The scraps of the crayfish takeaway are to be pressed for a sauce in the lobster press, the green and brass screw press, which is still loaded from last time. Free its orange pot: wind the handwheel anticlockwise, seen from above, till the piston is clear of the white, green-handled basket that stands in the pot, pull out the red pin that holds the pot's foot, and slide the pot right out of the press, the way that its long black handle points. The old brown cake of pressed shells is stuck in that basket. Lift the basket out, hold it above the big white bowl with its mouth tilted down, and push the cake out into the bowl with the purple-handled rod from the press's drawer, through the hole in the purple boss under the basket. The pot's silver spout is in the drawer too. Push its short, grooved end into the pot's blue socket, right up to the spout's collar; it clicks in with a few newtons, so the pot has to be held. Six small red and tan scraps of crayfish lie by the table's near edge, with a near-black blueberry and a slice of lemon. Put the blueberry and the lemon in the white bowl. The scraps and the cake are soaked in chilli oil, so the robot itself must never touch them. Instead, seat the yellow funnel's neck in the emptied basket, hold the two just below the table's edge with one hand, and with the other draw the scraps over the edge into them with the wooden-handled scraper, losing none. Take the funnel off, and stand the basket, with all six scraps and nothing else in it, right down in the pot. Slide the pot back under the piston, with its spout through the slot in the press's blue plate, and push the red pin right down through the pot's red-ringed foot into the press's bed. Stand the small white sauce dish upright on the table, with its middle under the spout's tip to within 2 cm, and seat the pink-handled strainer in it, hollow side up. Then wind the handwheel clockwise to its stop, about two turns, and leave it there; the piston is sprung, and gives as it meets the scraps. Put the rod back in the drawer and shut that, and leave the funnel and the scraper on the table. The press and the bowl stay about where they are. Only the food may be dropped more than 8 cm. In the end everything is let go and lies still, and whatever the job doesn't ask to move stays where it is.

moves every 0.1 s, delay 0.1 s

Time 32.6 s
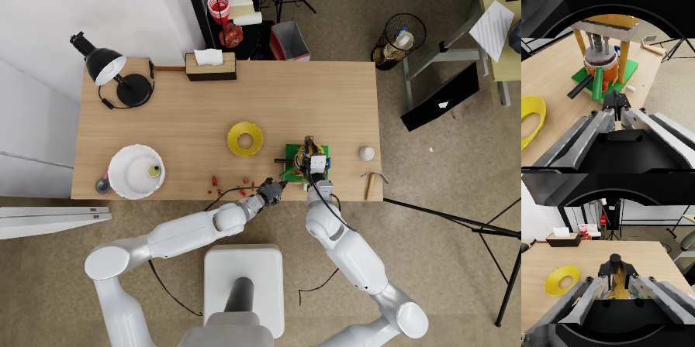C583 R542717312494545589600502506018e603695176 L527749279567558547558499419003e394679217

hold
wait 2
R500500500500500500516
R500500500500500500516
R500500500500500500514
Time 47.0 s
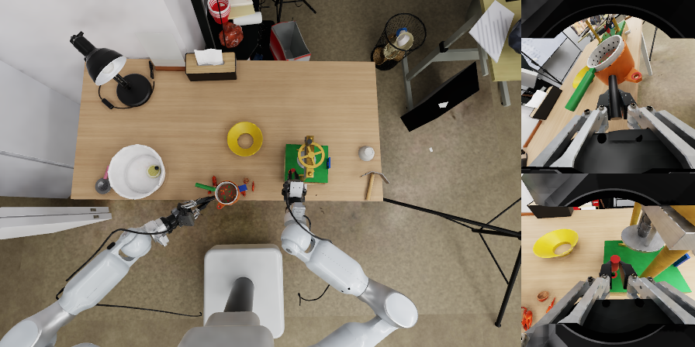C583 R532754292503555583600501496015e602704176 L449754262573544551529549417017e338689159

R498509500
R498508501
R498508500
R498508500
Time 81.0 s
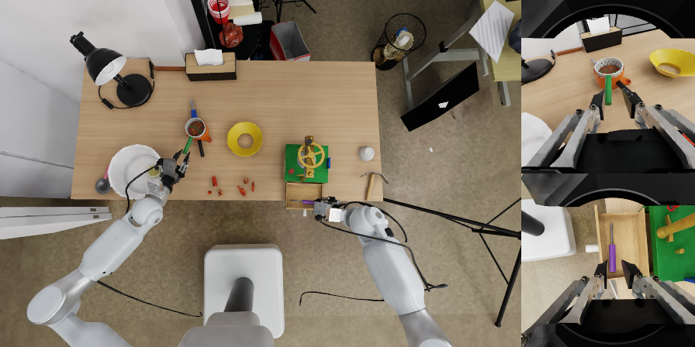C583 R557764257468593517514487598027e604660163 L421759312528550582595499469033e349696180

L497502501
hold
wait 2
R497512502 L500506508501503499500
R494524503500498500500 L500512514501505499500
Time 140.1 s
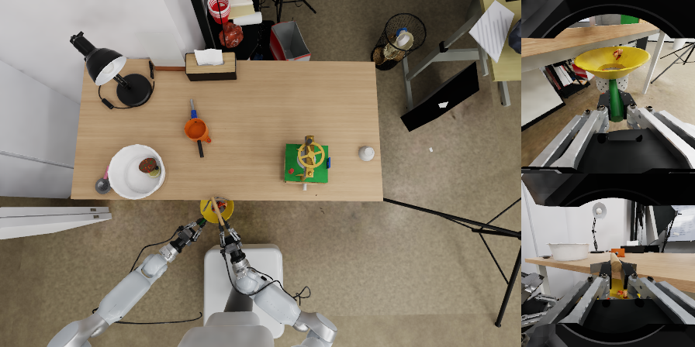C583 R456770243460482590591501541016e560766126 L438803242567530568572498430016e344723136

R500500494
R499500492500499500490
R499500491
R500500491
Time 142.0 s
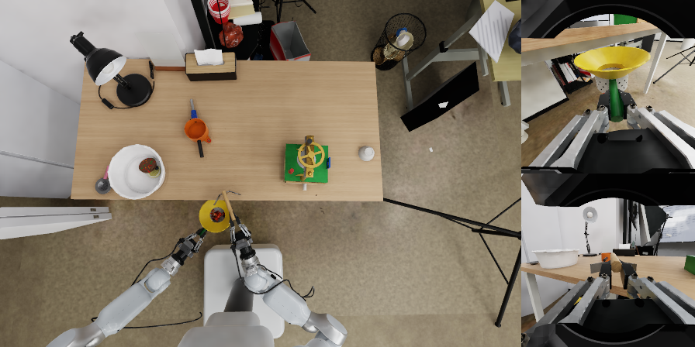C583 R470761251464482592593501536016e568762128 L438803230562531573577498436016e342718131

R527501517500504500490 L502498488501498500490
R534501522501505499490 L504499483500498500490
R521500514 L503500488
R521501514500503500490e503498499 L506486492499497499490
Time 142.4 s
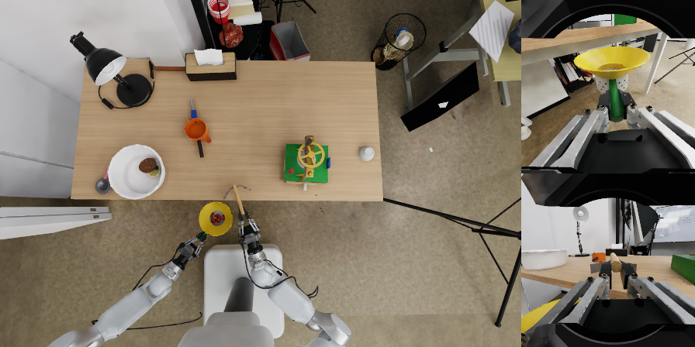C583 R481762257469482593595501532016e571761128 L438803226559531575579499438016e341717130

R527501517500503500490e503498499 L506473495500494500490
R535502521500505500490 L511466493500493499490
R522502513500503499490 L510478494500496499490
R520502513500503499490 L509476495500496499490
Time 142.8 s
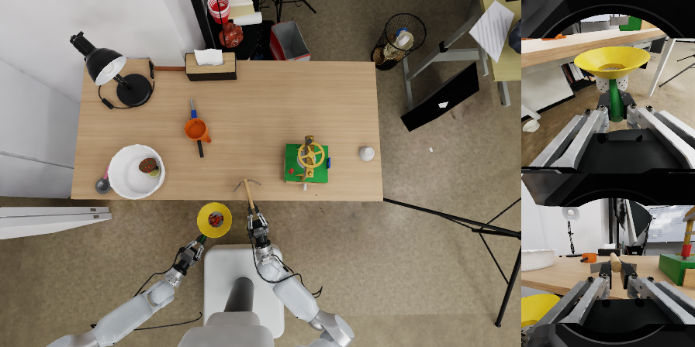C583 R490762263473482595596501527016e573760129 L440793224553530579584498445016e340713129

R526502517500504500490 L506469497500493500490
R533501521501505500490 L511460496500493499490
R521500514 L510472496500496499490
R512506508 L507473499500496499490e499496495
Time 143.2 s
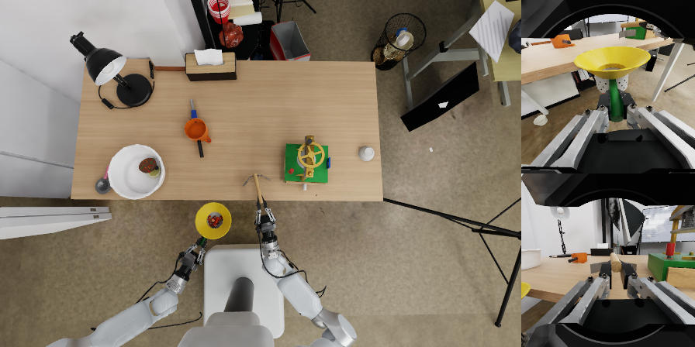C583 R500763269478482596597501522016e574759130 L442782224545530584588498453016e339710128

R507511505 L504468502500495500490e499494496
R509515506499501499490 L506459503501494499490
R506509505 L506472501501497499490
R503505503 L504474504500498499490
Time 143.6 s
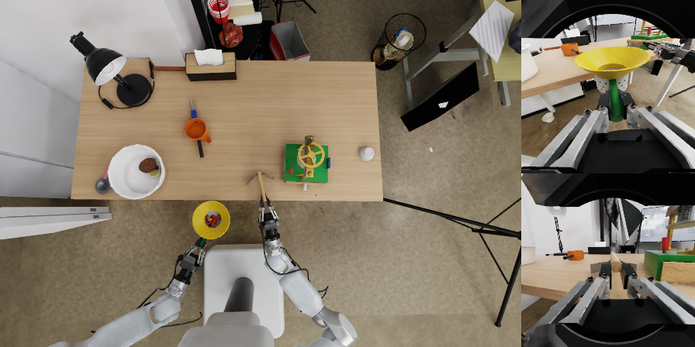C583 R502768270479483596598501522016e574759130 L443770225539530587592498460016e338708128

R501504502 L500470509500496501490
R500506502e493504498 L502463512501496500490
R499503502e493504498 L500475520
R501501501 L494487530
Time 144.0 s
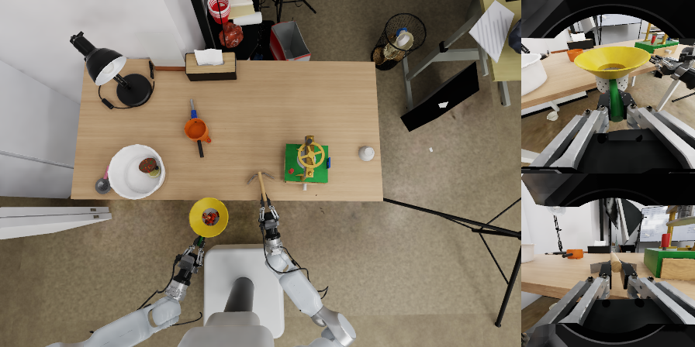C583 R502769270479482596598501522016e573760130 L442761229535532588593497464016e338707129

L490492533502499501490
L488497534
L490501535
L487502537
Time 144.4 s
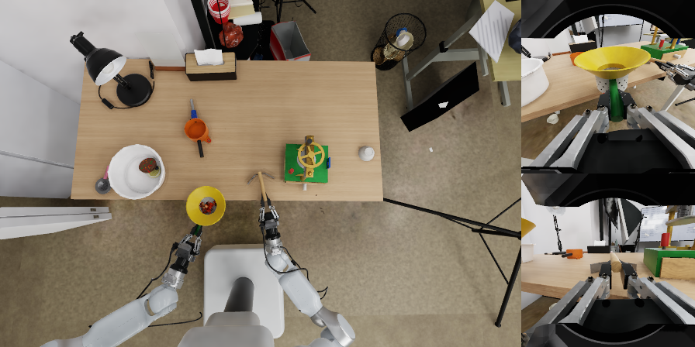C583 R503769270479482596598501522016e573760130 L439760242534531589594497465016e338709131

L491501526
L490501526
L491503530
L487502536
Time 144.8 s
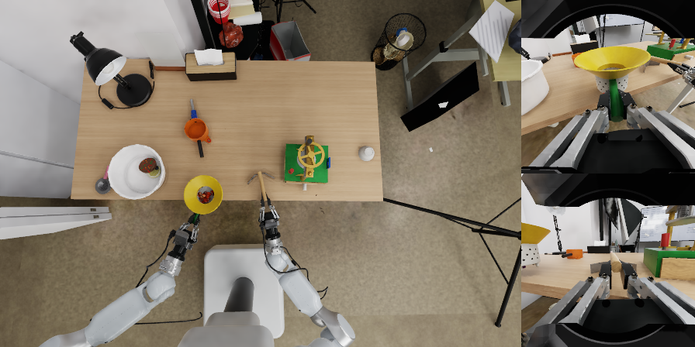C583 R503769270479482596598501522016e573760130 L436762253534531589594498465016e340713134

L490501526
L491501521
Re495503497 L494502519
Re495503497 L493501519
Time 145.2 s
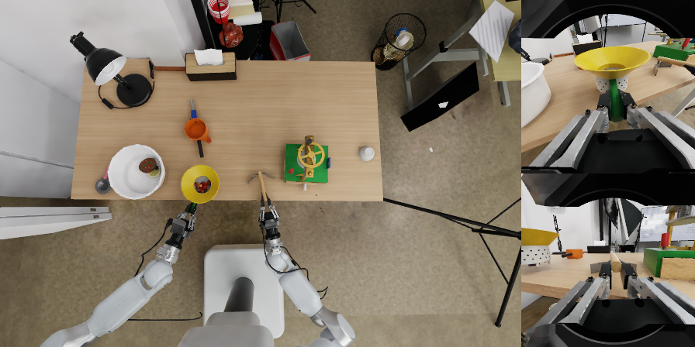C583 R502769271478482596598501522016e572760129 L432762263534531589594498465016e341717136

L494500516
L495500513
L497500510
L497501508
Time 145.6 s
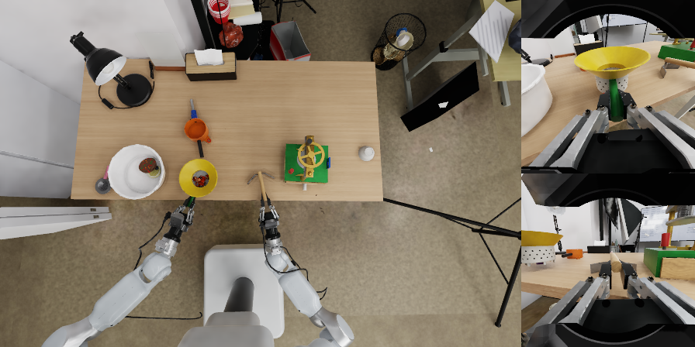C583 R503769270479482596598501522016e572760129 L431763268534531589594498465016e342719138

L497501508500501500490
L497501508
L496500509e504508500
L498500506e503507499
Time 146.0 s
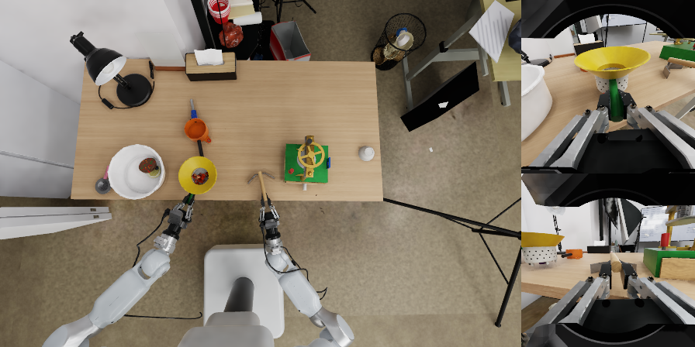C583 R503769271479482596598501522016e572760129 L430763271535531589593498464016e343721139

L498500503
hold
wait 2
R500500500500500500525
R500500500500500500525
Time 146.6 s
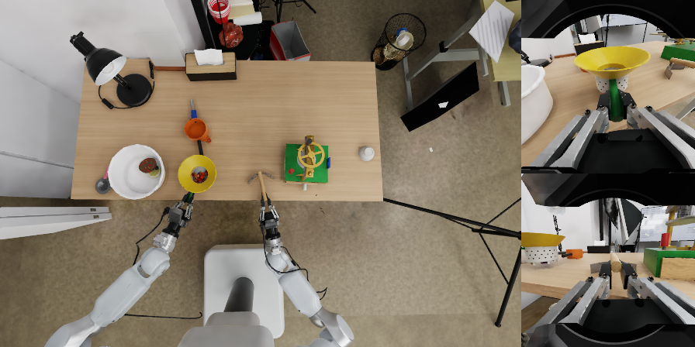C583 R503769271479482596598501522018e572760129 L430763271535531589593498464016e343722138

R500500500500500500521
R500501500500500500506
hold
hold
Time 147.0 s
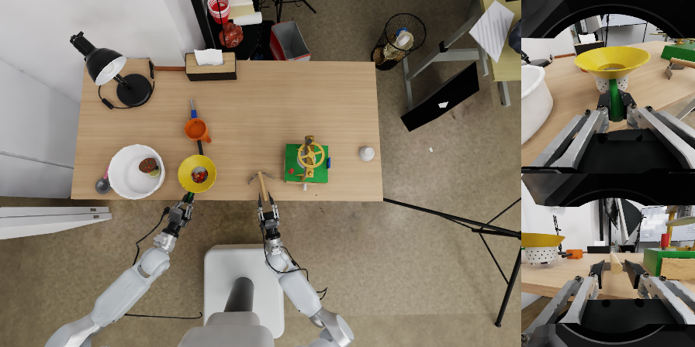C583 R503769271479482596598501522039e573759128 L430763271535531589593498464016e343722138

hold
R501487492
R503473483499500501500
R501461487493497504500
R498459495488495506500
R486464503488493507500
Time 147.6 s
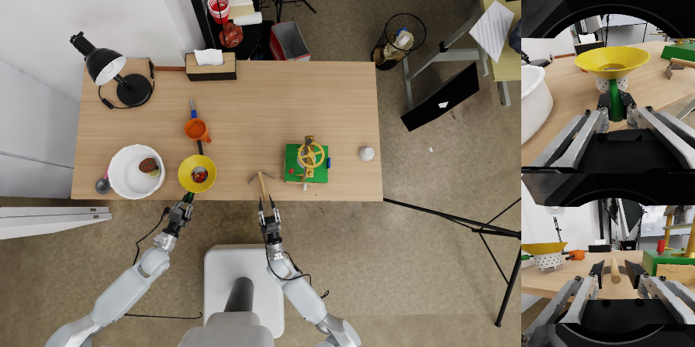C583 R503759267476493597597508524039e577756127 L430763271535531589593498464016e343722138

R476479508486493508500
R472487513485493508500
R471486514486493508500
R472487515486493507500
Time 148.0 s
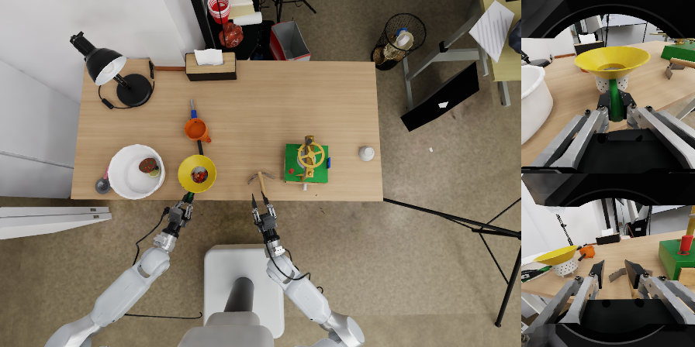C583 R492756270466512593592525530039e578756134 L430763271535531589593498464016e343722138

R472489515486493507500
R473488516486494508500e476514532
R474490516486494508500e475513535
R475491517486494507500
